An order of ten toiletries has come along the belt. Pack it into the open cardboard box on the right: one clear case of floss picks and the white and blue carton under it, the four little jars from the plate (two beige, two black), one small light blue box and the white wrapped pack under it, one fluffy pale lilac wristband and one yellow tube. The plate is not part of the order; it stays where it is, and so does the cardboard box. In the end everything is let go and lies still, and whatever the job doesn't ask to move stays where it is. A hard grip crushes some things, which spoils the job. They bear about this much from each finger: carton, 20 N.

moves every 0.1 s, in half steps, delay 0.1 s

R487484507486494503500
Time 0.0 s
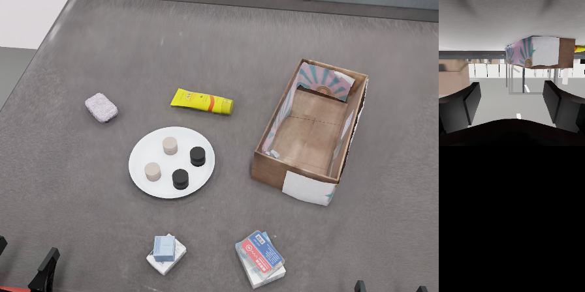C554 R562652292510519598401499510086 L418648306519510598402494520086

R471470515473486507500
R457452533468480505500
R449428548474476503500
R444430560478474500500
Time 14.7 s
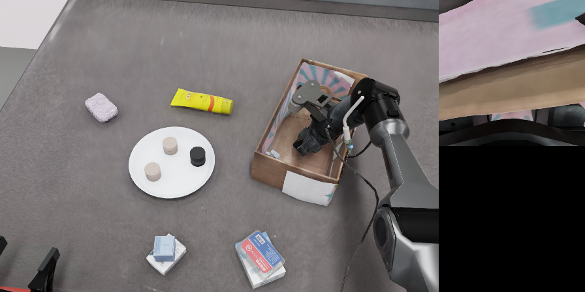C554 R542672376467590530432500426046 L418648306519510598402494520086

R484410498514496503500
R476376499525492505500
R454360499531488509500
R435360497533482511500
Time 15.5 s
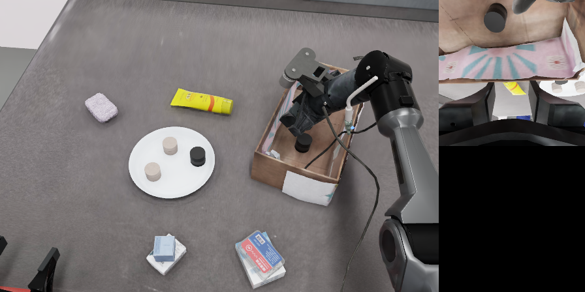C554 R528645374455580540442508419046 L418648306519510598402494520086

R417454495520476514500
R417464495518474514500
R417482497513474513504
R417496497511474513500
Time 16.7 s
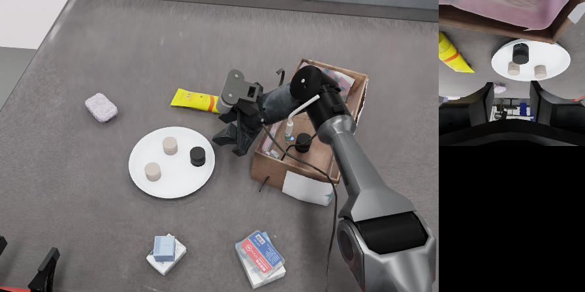C554 R492652367433571520476504403049 L418648306519510598402494520086

R458514502501496506500
R458514502500496504500
R466506506
R470504505501500506500
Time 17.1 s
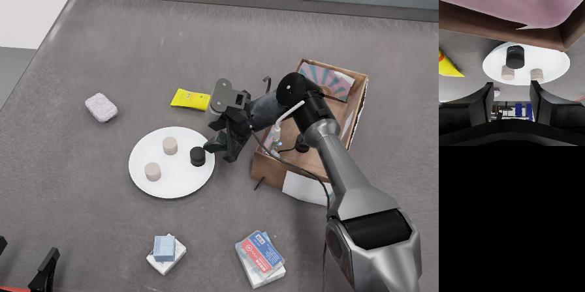C554 R487658366432572516479502402049 L418648306519510598402494520086

R474502505
R479500506500502504500
R479500506
R478500504
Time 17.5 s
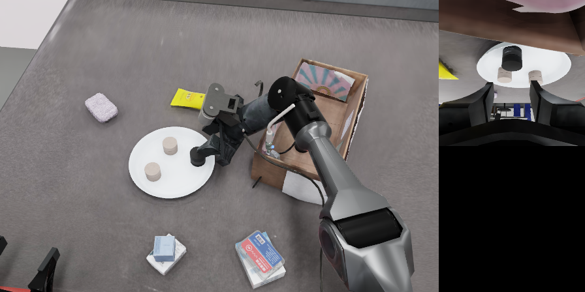C554 R484660365432572515480501402049 L418648306519510598402494520086

R478500504500500504500
R478500504
R482500504
R486494503
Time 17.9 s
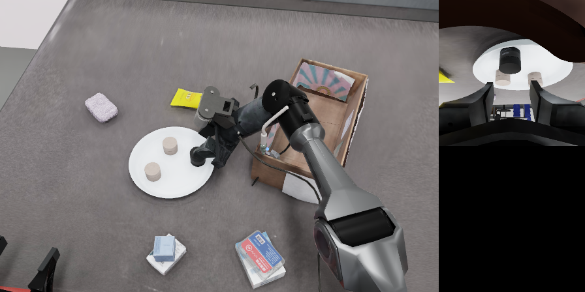C554 R482663365432572513480499402049 L418648306519510598402494520086

R490490505
R493490507
R493490507
R492490505
R492490505
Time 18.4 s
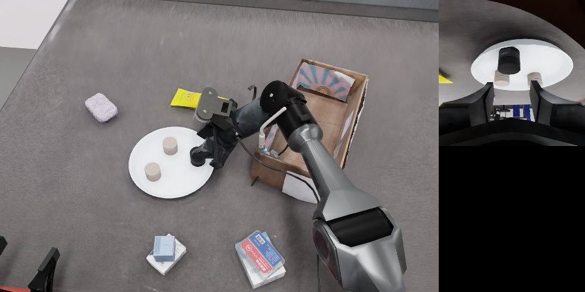C554 R482663365432572513480499402049 L418648306519510598402494520086

R492490503
R494492501
R496494500
R498494500
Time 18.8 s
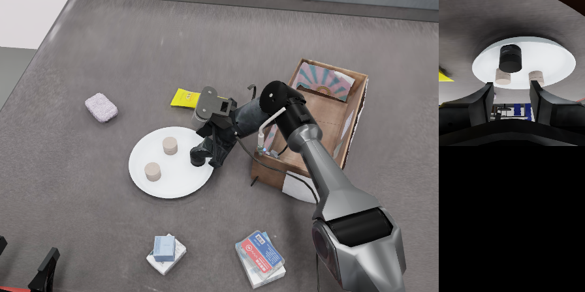C554 R481663366432572514479500402049 L418648306519510598402494520086

R500496500
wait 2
R500518502500498498500
R500536502
R500550502
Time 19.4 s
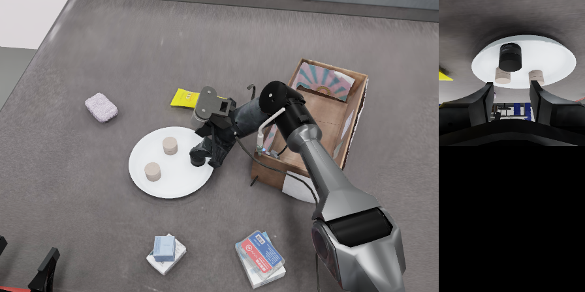C554 R481663366431571514480500402049 L418648306519510598402494520086

R500560500
R500556498
R500546498
R500530498496500498495
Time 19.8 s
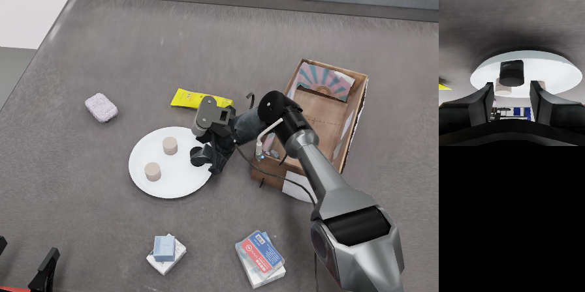C554 R481669366431571515480501402049 L418648306519510598402494520086

R500520496496500498495
R501514494496500498491
R501512494496500498491
R501512494496500498491
